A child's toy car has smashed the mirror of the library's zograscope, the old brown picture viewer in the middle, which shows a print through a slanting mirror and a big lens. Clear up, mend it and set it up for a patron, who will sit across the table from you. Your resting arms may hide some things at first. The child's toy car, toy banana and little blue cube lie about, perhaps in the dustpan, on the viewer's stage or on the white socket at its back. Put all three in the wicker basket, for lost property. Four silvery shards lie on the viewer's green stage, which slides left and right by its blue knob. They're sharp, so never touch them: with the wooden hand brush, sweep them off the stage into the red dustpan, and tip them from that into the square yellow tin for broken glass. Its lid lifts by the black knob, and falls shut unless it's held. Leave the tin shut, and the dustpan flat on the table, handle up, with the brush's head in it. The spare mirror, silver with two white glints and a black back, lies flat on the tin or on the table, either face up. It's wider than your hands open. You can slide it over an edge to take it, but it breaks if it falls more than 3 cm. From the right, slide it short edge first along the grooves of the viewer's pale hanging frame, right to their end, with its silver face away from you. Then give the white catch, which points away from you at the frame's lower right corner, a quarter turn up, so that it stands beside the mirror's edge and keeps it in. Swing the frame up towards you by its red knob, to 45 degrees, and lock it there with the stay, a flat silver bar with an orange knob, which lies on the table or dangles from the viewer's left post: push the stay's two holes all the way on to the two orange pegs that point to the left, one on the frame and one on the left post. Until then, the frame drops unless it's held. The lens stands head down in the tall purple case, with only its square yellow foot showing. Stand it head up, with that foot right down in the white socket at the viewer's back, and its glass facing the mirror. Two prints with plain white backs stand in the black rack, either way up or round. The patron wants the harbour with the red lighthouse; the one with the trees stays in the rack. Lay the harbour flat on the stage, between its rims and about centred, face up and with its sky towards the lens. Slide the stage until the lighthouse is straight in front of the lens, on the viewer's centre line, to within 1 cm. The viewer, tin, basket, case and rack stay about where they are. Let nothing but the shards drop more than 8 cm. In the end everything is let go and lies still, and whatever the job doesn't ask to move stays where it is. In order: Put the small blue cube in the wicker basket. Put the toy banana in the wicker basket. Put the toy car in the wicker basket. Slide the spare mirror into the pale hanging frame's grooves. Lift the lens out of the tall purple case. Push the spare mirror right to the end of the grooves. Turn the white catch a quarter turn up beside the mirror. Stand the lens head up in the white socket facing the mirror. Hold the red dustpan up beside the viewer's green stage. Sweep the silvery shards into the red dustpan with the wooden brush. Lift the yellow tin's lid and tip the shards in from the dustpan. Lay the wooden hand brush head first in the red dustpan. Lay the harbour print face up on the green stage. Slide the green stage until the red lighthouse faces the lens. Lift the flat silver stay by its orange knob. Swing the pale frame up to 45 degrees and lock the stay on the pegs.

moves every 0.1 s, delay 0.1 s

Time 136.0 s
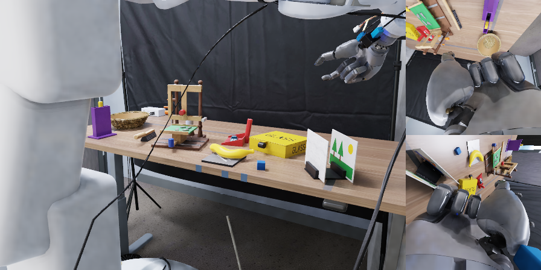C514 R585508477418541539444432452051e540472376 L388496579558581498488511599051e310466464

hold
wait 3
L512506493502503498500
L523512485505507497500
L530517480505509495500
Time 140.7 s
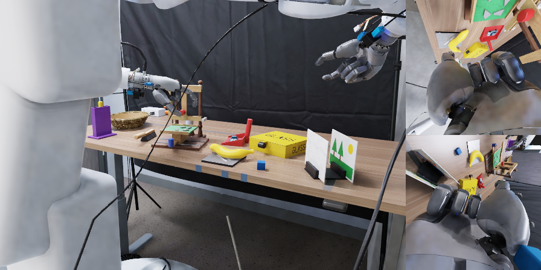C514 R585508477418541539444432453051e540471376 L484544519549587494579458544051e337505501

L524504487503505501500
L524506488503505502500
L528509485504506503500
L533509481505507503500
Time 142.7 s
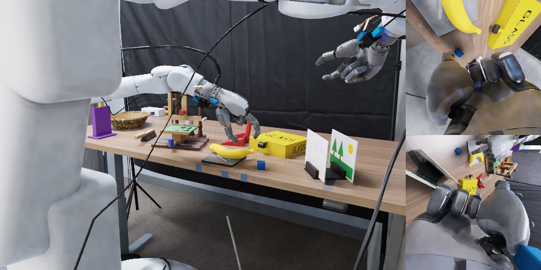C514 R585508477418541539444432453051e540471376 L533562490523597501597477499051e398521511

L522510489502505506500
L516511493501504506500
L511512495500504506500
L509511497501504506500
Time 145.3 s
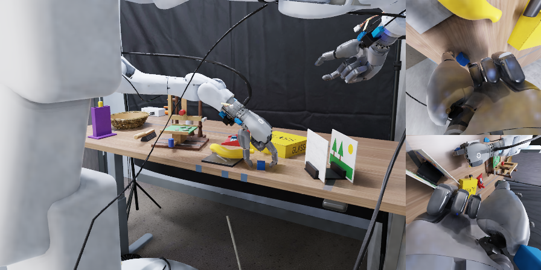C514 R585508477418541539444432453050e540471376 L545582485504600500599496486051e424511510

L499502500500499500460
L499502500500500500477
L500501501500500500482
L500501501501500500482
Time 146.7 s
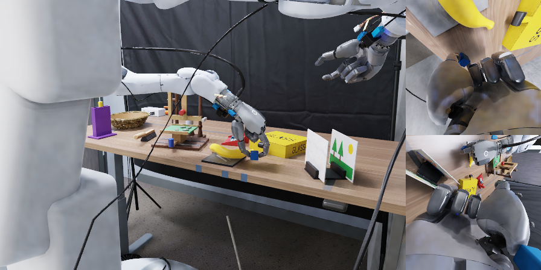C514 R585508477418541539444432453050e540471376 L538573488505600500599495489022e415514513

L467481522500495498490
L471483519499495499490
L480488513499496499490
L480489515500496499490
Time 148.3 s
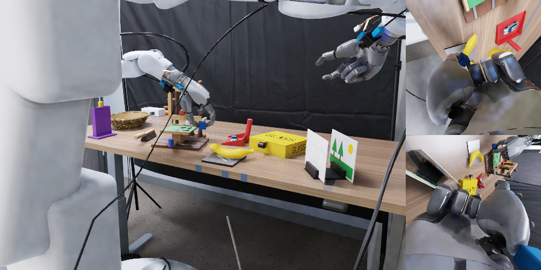C514 R585508477418541539444432453050e540471376 L496556517507600503599493513022e369514519

L476492521500495499490
L472493527501494500490
L480494519501496500490
L480494519500496499490
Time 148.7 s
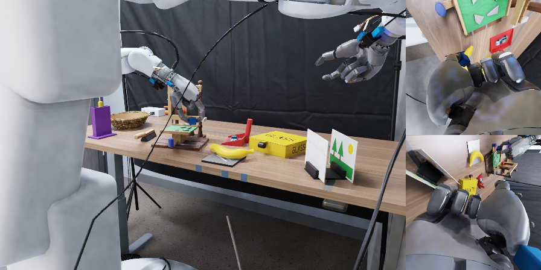C514 R585508477418541539444432453050e540471376 L487554524507600503598492519022e360510519

L477493522500495499490
L472494528501494500490
L481495520501496500490
L481495520501495500490
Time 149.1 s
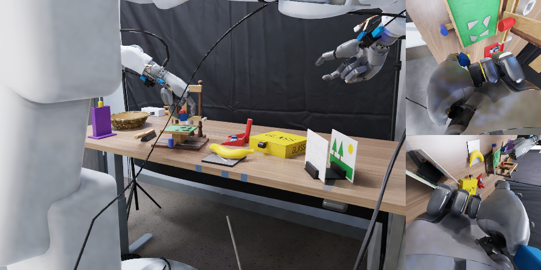C514 R585508477418541539444432453050e540471376 L479552532507600504597492525022e351505519

L478494523500495499490
L473495528500494499490
L479497522501495500490
L479498522501495501490
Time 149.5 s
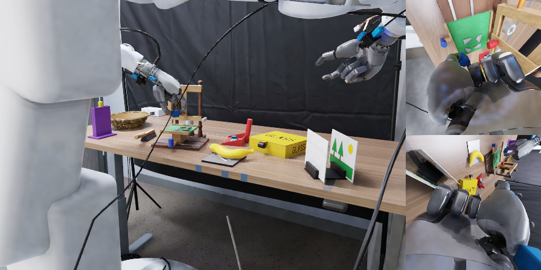C514 R585508477418541539444432453050e540471376 L470550541508600505595491531022e343498518

L478496523500495500490
L474496530501494500490
L481498522501495500490
L481499522500495500490
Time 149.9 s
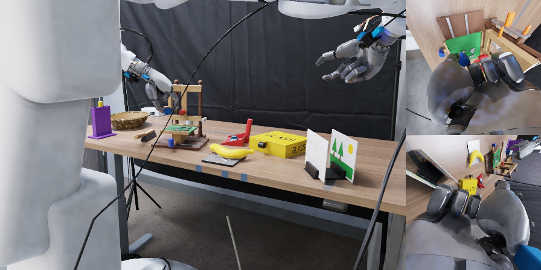C514 R585508477418541539444432453050e540471376 L462549550508600506592491538022e337492517

L478498524500495500490
L473498532501494500490
L482499521501496500490e494500492
L482500521500496501490e496506491
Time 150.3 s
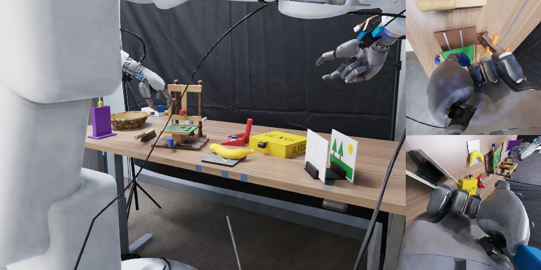C514 R585508477418541539444432453050e540471376 L454548559507599507590490544022e333486515

L481499523499495499490
L480498527500494499490
L479499526501494500490
L479500528501494500490e498506493
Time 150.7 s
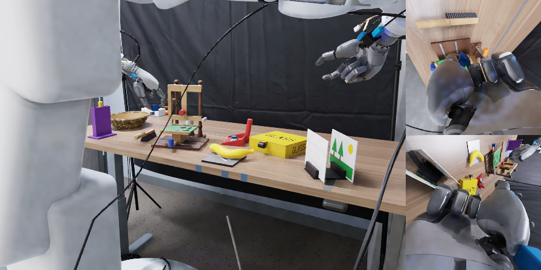C514 R585508477418541539444432453050e540471376 L446549568507599507586490549022e331486513

L481500526500495500490e500511493
L481500527500494499490
L480499530500493499490
L480500529500494500490
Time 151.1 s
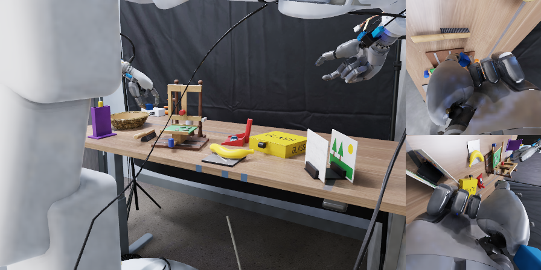C514 R585508477418541539444432453050e540471376 L438549578506599508583490556022e331487511

L480501530501494500490
L481500532501494499490e504506501
L480500534501493499490e505508502
L487498525500495499490
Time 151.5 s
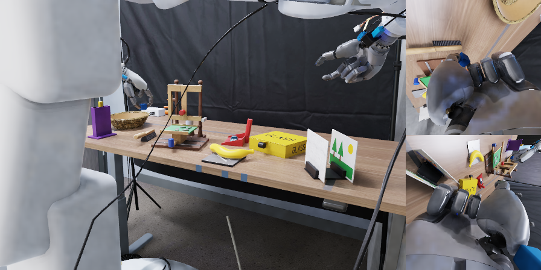C514 R585508477418541539444432453050e540471376 L430551589505599509578491562022e331488511

L487499525501495499490
L485501529501494499490
L481503533500493500490
L488501524500496500490
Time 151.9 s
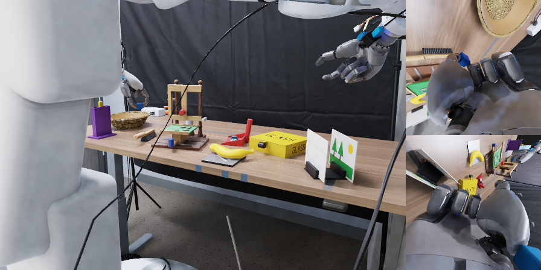C514 R585508477418541539444432453050e540471376 L423552599505599510572490568022e332489513

L489501525501496499490
L487503529501494499490
L483505533501493500490
L490502524501495499490
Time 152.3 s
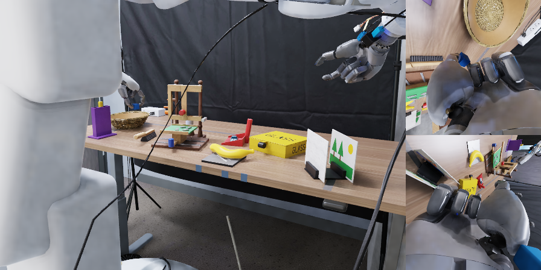C514 R585508477418541539444432453050e540471376 L417554610503599510567490573022e335489516

L491502525500495499490
L489505529500494499490
L486506535501493500490
L492503525501496499490
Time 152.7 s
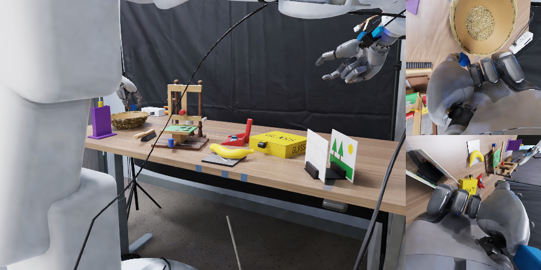C514 R585508477418541539444432453050e540471376 L411556620502599511561490578022e339491519

L493503525501496499490
L491506530501494499490
L489509534501492499490
L494504525500495499490
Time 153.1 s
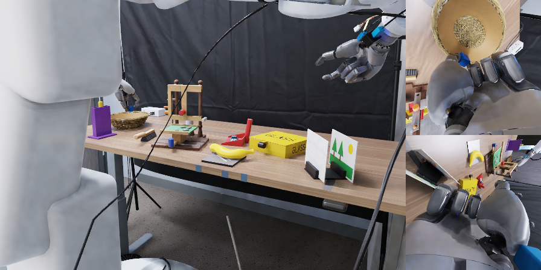C514 R585508477418541539444432453050e540471376 L406560631501599512555489583022e344492524

L495506525500495499490
L494508530501494499490
L492512533501492500490
L497506524501495499490
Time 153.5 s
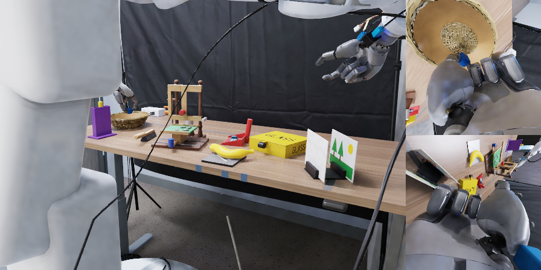C514 R585508477418541539444432453050e540471376 L402565641500599513548489587022e351493529

L499509523501494499490
L498514523501493500490
L499516520501494500490
L501511517501495499490
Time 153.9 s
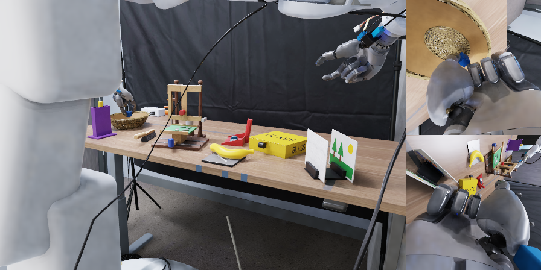C514 R585508477418541539444432453050e540471376 L399570650498599514540489591022e359493534

L500508515500495499490
L502503509
L503503505
L503505503
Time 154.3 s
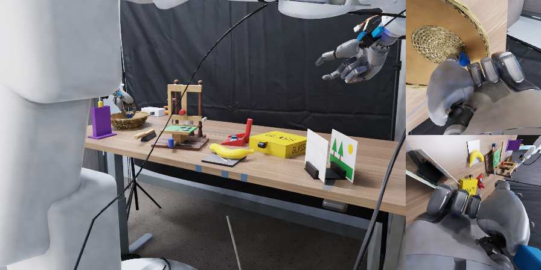C514 R585508477418541539444432453050e540471376 L398574654497599514536488593022e366491538

L502508501
L504506501
L504505502501499500490
L504505502e507500502
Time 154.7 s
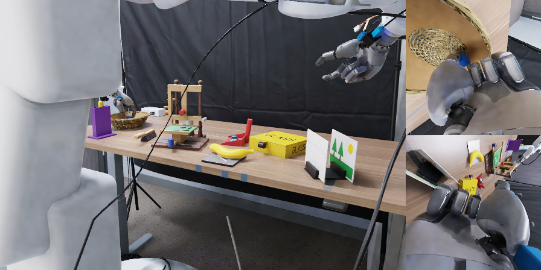C514 R585508477418541539444432453050e540471376 L398577655497599514535488593022e370491540

L503507500
L502504500
L503499501
L504497502
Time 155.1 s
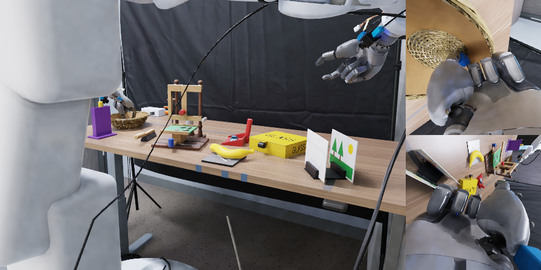C514 R585508477418541539444432453050e540471376 L398580655496599514534488593022e371491540

L503498501
L503498501
L503499500
L502499500
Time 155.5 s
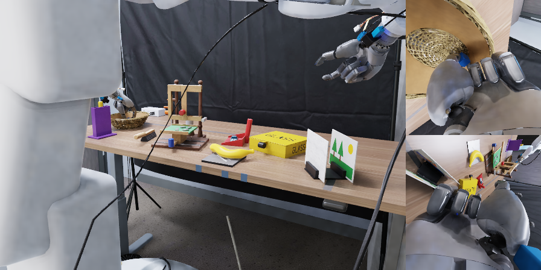C514 R585508477418541539444432453050e540471376 L398579655497599514535488593022e372491540

L502499500
hold
hold
hold
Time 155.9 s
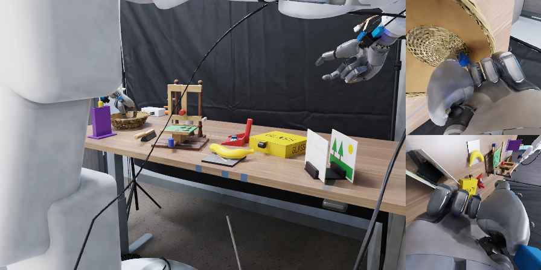C514 R585508477418541539444432453050e540471376 L399579655497599514535487593022e372491540

hold
L499500500500500500516
L499500500500500500516
L499500500500500500514
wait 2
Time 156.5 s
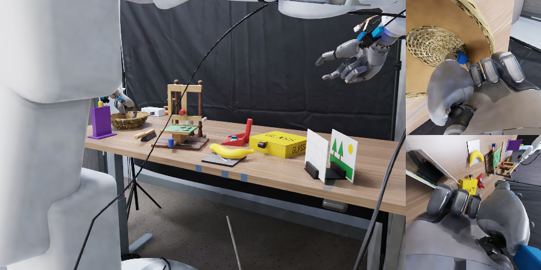C514 R585508477418541539444432453050e540471376 L399579655497599514535488593031e371491540

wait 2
L501486499
L501473498
L501463484501505496505
L501462469501509493505
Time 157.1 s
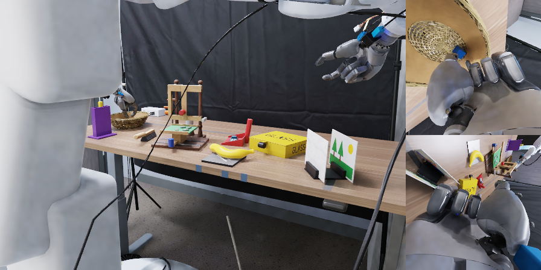C514 R585508477418541539444432453050e540471376 L400571654499599514535487593032e364492536

L499474461500508495506
L500486462500505498500
L503492461500504499500
L501496472
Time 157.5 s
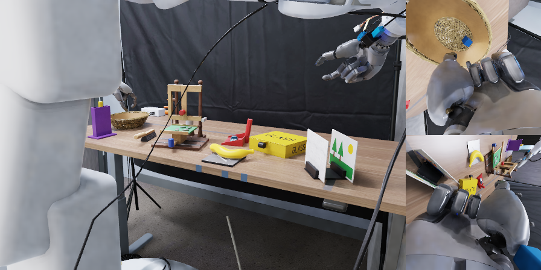C514 R585508477418541539444432453050e540471376 L402560641508599515542483589038e348494526

L502496472499502499500
L505494468499502499500
L507492463500503499500
L504497473
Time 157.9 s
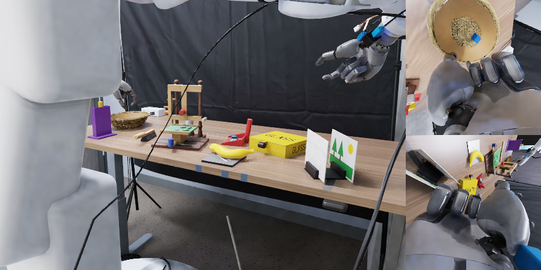C514 R585508477418541539444432453050e540471376 L404556630510598515545482588038e339494518

L505498472499502500505
L508496468499502499505e482492481
L512493463e480492478
L506499473500502500500
